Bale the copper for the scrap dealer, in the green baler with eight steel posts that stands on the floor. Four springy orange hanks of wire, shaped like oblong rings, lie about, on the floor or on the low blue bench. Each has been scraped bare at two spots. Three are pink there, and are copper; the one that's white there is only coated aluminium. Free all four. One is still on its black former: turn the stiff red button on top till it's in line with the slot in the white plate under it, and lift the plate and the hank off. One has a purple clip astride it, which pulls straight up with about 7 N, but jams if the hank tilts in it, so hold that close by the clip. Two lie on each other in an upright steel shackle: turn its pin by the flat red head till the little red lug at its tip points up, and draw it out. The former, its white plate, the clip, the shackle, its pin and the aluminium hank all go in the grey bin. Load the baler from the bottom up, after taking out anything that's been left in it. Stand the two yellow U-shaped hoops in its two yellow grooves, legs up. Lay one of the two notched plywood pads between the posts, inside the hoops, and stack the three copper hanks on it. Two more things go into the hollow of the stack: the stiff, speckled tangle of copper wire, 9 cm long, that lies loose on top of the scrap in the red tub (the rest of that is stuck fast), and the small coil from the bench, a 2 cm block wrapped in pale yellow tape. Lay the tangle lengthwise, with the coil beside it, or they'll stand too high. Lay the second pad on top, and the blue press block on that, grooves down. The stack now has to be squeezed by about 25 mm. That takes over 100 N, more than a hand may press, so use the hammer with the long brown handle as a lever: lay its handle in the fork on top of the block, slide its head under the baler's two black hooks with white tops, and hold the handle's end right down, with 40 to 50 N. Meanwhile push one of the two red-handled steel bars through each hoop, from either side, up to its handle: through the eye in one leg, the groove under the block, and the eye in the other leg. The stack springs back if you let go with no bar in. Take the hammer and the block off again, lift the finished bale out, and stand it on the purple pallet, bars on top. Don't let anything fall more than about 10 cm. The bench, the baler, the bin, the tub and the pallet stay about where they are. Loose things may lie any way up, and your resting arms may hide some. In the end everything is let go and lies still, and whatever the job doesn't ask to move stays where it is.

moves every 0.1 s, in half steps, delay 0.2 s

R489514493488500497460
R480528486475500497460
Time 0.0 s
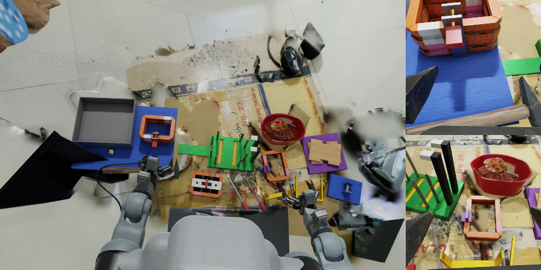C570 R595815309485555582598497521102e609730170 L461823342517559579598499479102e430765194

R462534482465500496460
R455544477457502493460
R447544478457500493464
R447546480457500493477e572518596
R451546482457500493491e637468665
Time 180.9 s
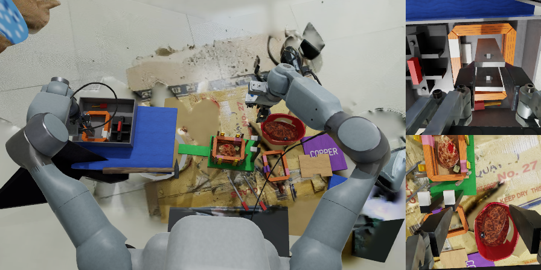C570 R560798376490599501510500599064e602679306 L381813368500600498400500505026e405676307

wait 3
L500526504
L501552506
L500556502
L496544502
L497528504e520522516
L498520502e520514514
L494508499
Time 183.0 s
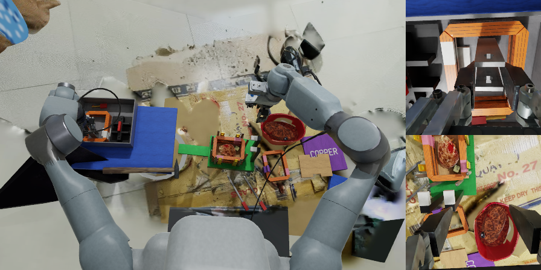C570 R560798376490599501510500599064e602679306 L381826369500600498400500505026e409686311

R570544494498540498481 L500500500500500500513
R582550492498548498495 L502500500500500500505
R577554485498552498500 L502484498
R564556478498552498500 L502470498
R547556468496550498500e502496498 L500454498
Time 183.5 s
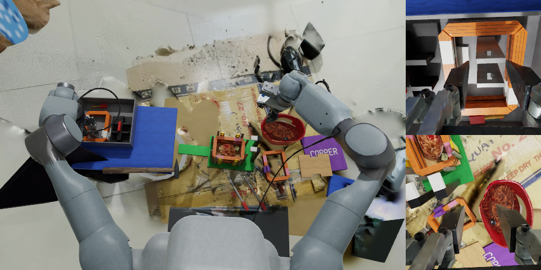C570 R575807375492600503541500591037e608684303 L381825369500600498400500504040e408685311

R537556459496550498500e479470513 L502446496
R543552453497548492500 L502446498
R534554444495548493500 L504450498
R510556430493548495500e502500500 L501472494
R501556425495548495500 L502492496
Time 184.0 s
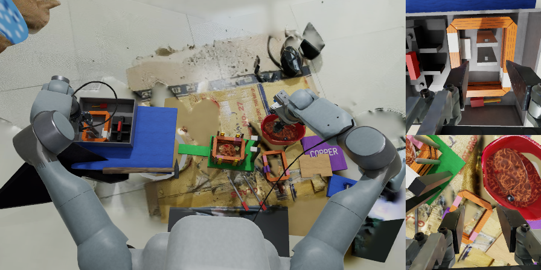C570 R585821366495600504580501560037e610685301 L381813370500600499400500504040e407676309

R486556415496546497500 L501504492
R473554411496546498500 L501504494
R467540429496532500500e497504504 L502504496
R476528449496520502500e485494512 L502502496
R495512478500510498500 L502502496
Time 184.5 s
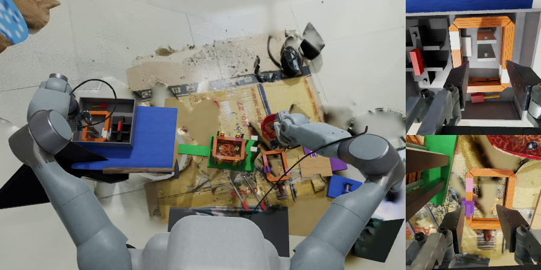C570 R583834348500600502598500520037e614689299 L381810370500600499400500504040e407673308

R501504492 L502502496
L502502496
L502502496
hold
hold
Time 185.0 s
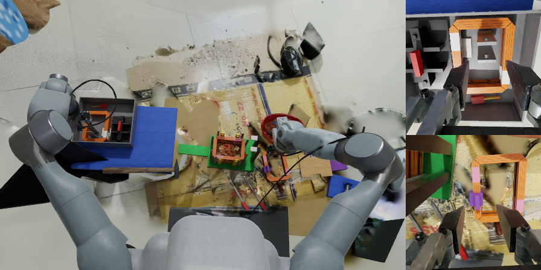C570 R582837344500600502599499513037e612689300 L381810369500600498400500504040e407673308

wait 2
R500524498
R500550498
R501572494
R502580498
R502582500
R502582500
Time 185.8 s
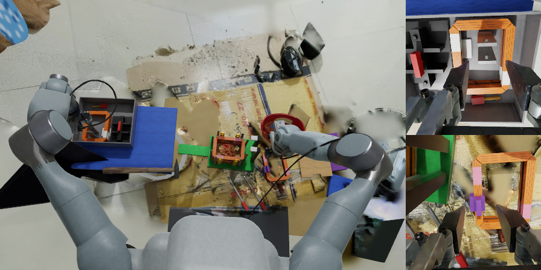C570 R581845343500600502599500513036e609695302 L381811369500600498400500504040e407673308

R502580502
R502578502
R504566503
R504554503
R502536504
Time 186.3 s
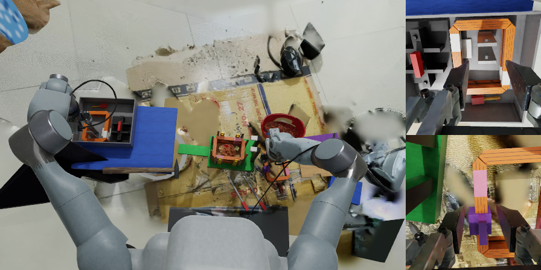C570 R581865343500600502599500513036e602711305 L381811369500600498400500504040e407673308

R502522502
R502514504e483510506
R500514504e481508506
R502508502500498500464
R506502499500500500464
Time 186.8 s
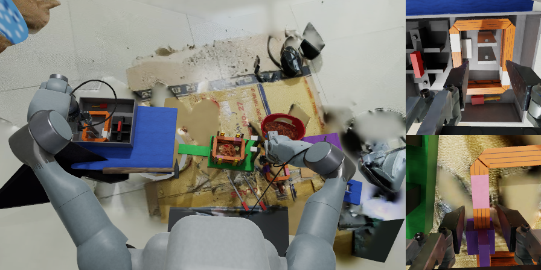C570 R581874343500600502599500513036e597719305 L381811369500600498400500504040e407673308

R504502498500500500476
R504502498500500500485
R504502498498500500485
R504502498498500500485
R504502498
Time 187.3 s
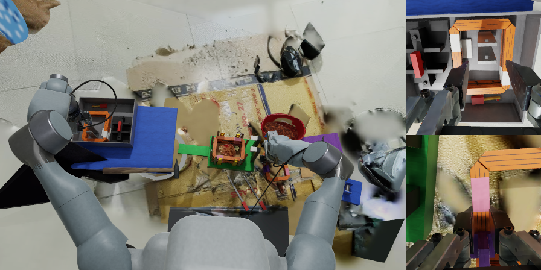C570 R581875343500600502599500513016e596719305 L381811369500600498400500504040e407673308

R502502498
R502502498
R502502498
R502502498
R502502498
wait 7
R502482498 L525486491508506499488
R502464498 L550474480514512500488
R500440504 L590460461520518498492
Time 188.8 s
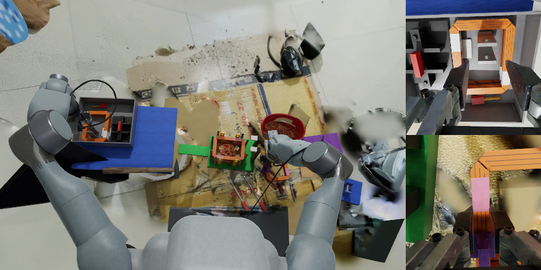C570 R581875343500600501599500513016e596720305 L381811369500600498400500504040e407673308

R497426506 L611452450524522497500
R495420505 L622452441526524497500
R492420503 L622454439526524497500e442448406
R492420503 L623460435526524497500e434472407
R494420503 L632460444528524495500
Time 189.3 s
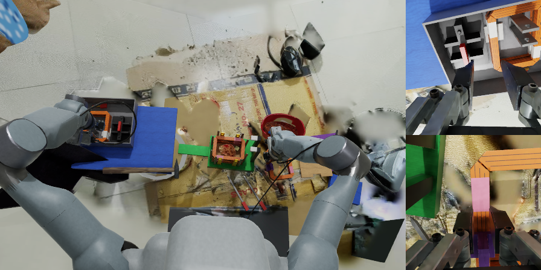C570 R582859343500600501599500513016e603705305 L402799362499597523403494522029e401651293

R496402502 L632464442528526497500
R494384501 L624470439528526499500e471502461
R493370505 L625478435526526499500e471518477
R490366503 L630480438528526497500
R460384505511498505490 L629486436526526497500
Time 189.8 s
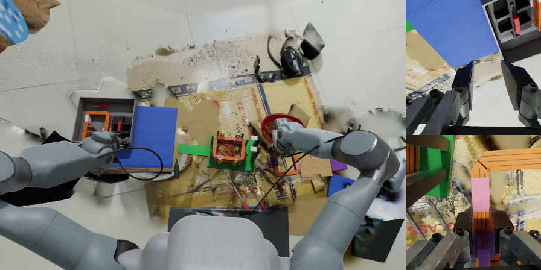C570 R582839343501600501599499513016e610688302 L428789351505589546409485539029e391647277

R428402505517496510490 L625496433524526499500
R387436495522498517490 L625500435526526499500
R369460504527502521490 L625508433526526499500e541590606
R360474493523508523490 L621514431524526499500
R362474494523516523490 L617518436522524497500
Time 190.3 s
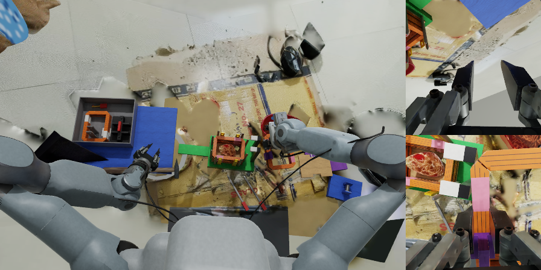C570 R567813344493599515599505513016e616672294 L462784338519570569421469553029e395659290

R364474494519524522490 L589518449516518498500
R362474492513528523490e500566516 L562516462510514499500
R361474497509534525490e496586519 L528510485504506502500e495550505
R361474497503542528490 L507508493e470530483
R363472498497542525490
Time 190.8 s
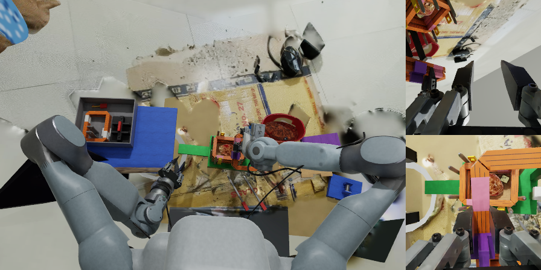C570 R534807345481592535597523493016e615681297 L484785327532557576431459560029e408682310

R367470500495544523490e453604532
R380472504490544519490e456618521 Le478510485
R385478500485544522490 Le471514479
R412478508488532518490
R443482509491522511490e468564502
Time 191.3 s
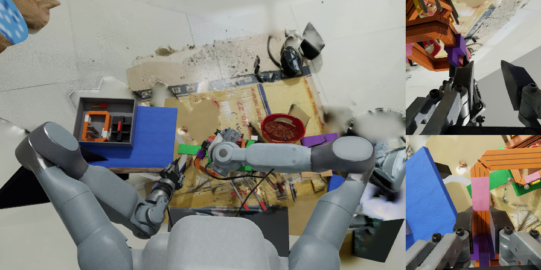C570 R503802344480590538580538453016e605704304 L485786327532557576431459560029e403687307

R475488509497512504490e487550493
R484494502 Le487506490
R497492504 Le487506490
R497492504
R497492504
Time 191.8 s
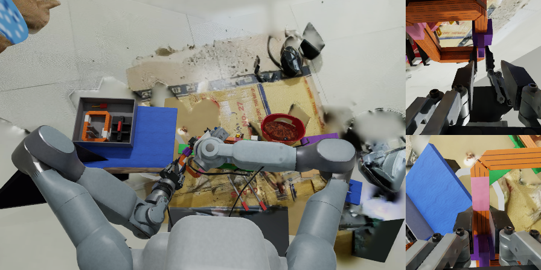C570 R493801344479591536570539441016e598715306 L485786327532557576431459560029e400688306

R497492504
R497492504
R497492504
R497492504
R496494502
R498494502
R498496502
hold
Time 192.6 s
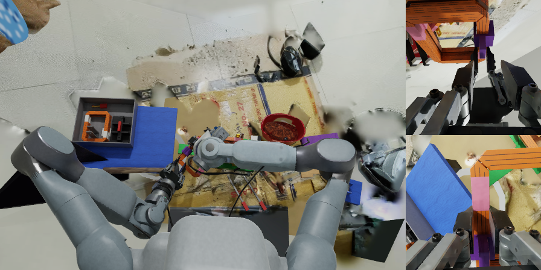C570 R493800345479591536570540441016e598714306 L485786327531557576431459560029e400689305

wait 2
L506512517
L514524533502502498500
L509516525e496518497
L507516521e491520493
L509518523
L507516525
L508514519
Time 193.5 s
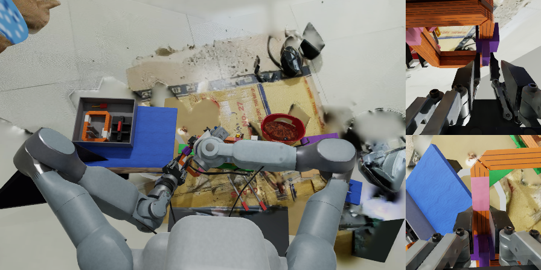C570 R493800345479591536570540441016e598714306 L487790332533556576431459560029e399692305

L508512515e498516498
L506508513e493516495
L501506510
L503506510
L505508509
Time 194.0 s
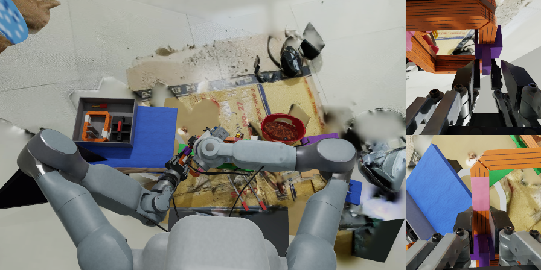C570 R493800345479591536570540441016e598714306 L489793337533556576431459560029e400694305

L505508511
L505506509e496512497
L502504504500500500471e493510495
L500502500500500500471
L500500500500500500483
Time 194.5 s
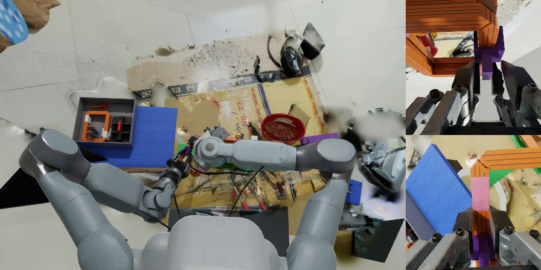C570 R492800345479591536570540441016e598714306 L490795339533556576431459560029e400696306

L498500500500500500492
L498500500500500500492
L500500500500498500492
hold
hold
hold
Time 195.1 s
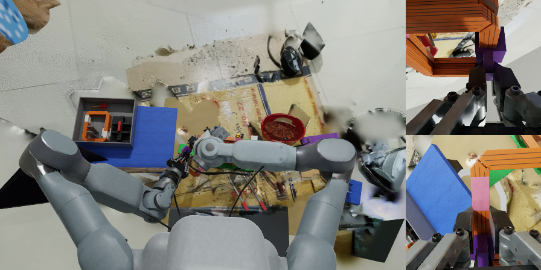C570 R492800345479591536570540441016e598714306 L490795339533556576431459560009e400696305

hold
L500494498
L502488496
L503482496
L507478493
R504504502 L511470491
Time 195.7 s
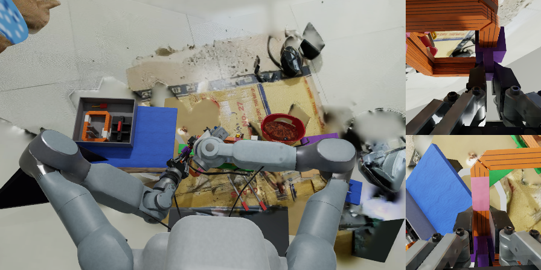C570 R492799345479591536570540441016e598714306 L490795338532556576431459560009e400696305

R504504502 L513466488e484496488
R502502500 L511466489e482498484
L509468489
L505480491
L504490498
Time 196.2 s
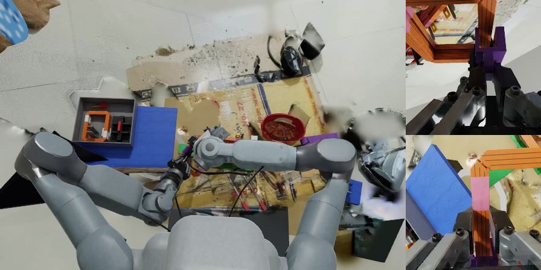C570 R492800345479591536570540441016e598714306 L491788336532556576431459559009e398695304

hold
hold
R518500482 L484482482
R536500465 L468468466
R560502443e566534448 L430476486496500497492
R570500427e582544428 L397488518491498495492e380440341
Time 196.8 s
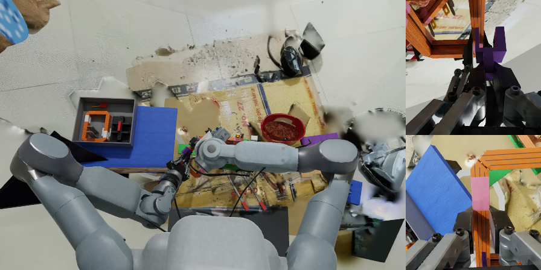C570 R495800343479591536570540441016e601715304 L490784333532556577431459559009e393693298

R571500417 L374490545494492497492e381458299
R563494424 L375492549496492497492
R548496446e555522435 L378492559495492495492
R531500458e538532443 L381492567493492493492
R510498479 L398484591493488489492e502594385
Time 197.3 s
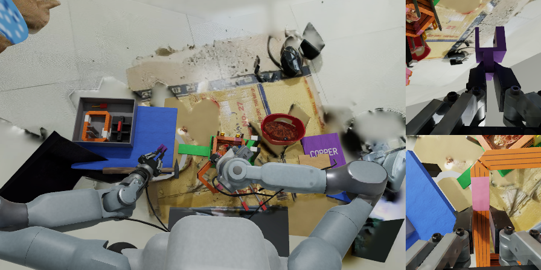C570 R514800327480591537570540441016e618719290 L464782338534560572429466562009e370686259

R501496494 L403480612491486489492e497480529
R498496500 L417488617491492493492
Re501520488 L419500614489492493492
Re500524484 L416516607487494495492
L410526605487492495492e527432608
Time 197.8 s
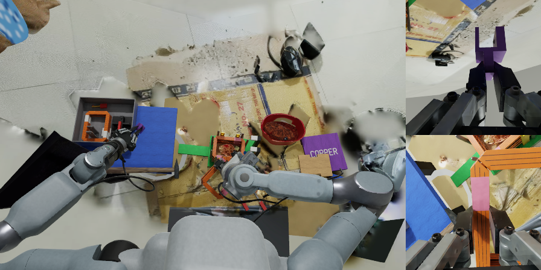C570 R516800323479591536570540441016e622722283 L443780361536564568422481559009e367694242

L411536599487492495492e530468597
L414534603487492495492
L421554596489492495492
Re499516490 L428572591491492495492
Re499520488 L447604563492496499492
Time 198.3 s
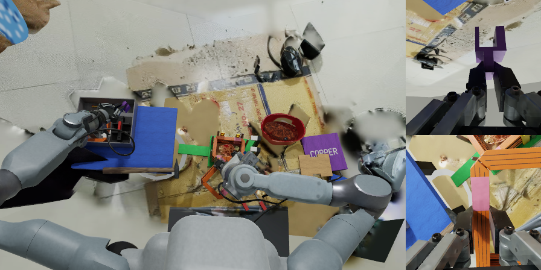C570 R516800323479591536570540441016e622725281 L425787386538569562418494557009e375679271

L466614550496498500492
L483624528
L488622522e540590552
L493594513498498502492e530574533
L495566511
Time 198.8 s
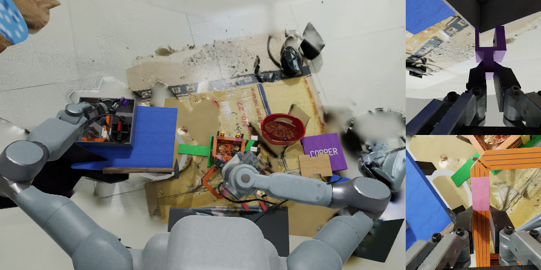C570 R516800323479591536570540441016e622728280 L418813400538571559416499555009e387690293

Re499512494 L495528509
Re499512494 L496508502
L496498502
hold
hold
